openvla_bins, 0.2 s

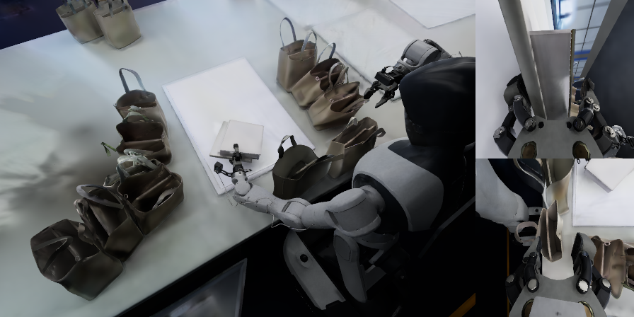R 586 -249 1113, -58 70 42, -47 -71 53, 62. L -16 -44 1370, -15 -84 52, 10 -53 -84, 97. Camera 1257, 0 -50 -86

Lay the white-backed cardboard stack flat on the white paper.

128 128 128 128 128 128 132 127 134 126 107 132 127 255
